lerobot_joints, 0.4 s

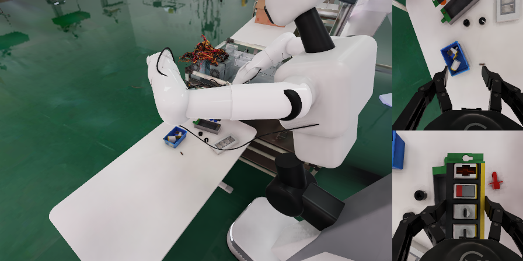R joints 96 -67 -115 69 -120 -30 145, 541 -108 100, 42 23 -88, 30 -95 -11, 64. L joints -111 45 75 -71 83 79 -11, 484 195 302, 22 -36 -91, -93 20 -30, 59. Camera -136 689 997, 50 -49 -71, -69 -72 0
{"right_j1.pos": 96.2, "right_j2.pos": -67.4, "right_j3.pos": -115.3, "right_j4.pos": 69.4, "right_j5.pos": -120.0, "right_j6.pos": -29.7, "right_j7.pos": 144.8, "right_grip.pos": 66, "left_j1.pos": -110.6, "left_j2.pos": 44.9, "left_j3.pos": 75.2, "left_j4.pos": -71.4, "left_j5.pos": 83.3, "left_j6.pos": 79.2, "left_j7.pos": -10.6, "left_grip.pos": 62}

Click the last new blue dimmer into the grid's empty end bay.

{"right_j1.pos": 97.0, "right_j2.pos": -68.8, "right_j3.pos": -117.6, "right_j4.pos": 68.0, "right_j5.pos": -120.3, "right_j6.pos": -30.3, "right_j7.pos": 140.9, "right_grip.pos": 50, "left_j1.pos": -112.0, "left_j2.pos": 44.5, "left_j3.pos": 77.4, "left_j4.pos": -71.7, "left_j5.pos": 81.8, "left_j6.pos": 78.2, "left_j7.pos": -10.7, "left_grip.pos": 62}
